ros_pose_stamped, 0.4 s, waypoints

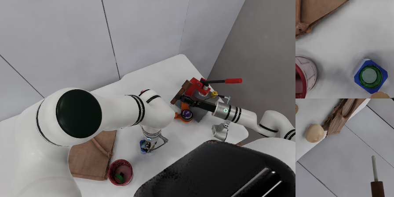R 346 -198 218, 76 65 -2, -44 52 73, 17. L 255 -29 108, -1 -1 -100, 41 -91 0, 31. Camera 103 65 776, 45 -23 -86, -46 -89 0
right_pose: {position: {x: 0.3458, y: -0.1975, z: 0.2178}, orientation: {x: 0.038, y: 0.712, z: 0.486, w: 0.506}}
right_gripper: {position: 0.0167}
left_pose: {position: {x: 0.2550, y: -0.0295, z: 0.1084}, orientation: {x: 0.978, y: 0.209, z: -0.005, w: 0.002}}
left_gripper: {position: 0.0307}

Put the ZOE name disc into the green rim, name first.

right_pose: {position: {x: 0.3457, y: -0.1974, z: 0.2177}, orientation: {x: 0.038, y: 0.712, z: 0.486, w: 0.506}}
right_gripper: {position: 0.0002}
left_pose: {position: {x: 0.2519, y: -0.0318, z: 0.1066}, orientation: {x: 0.981, y: 0.195, z: -0.003, w: -0.002}}
left_gripper: {position: 0.0245}
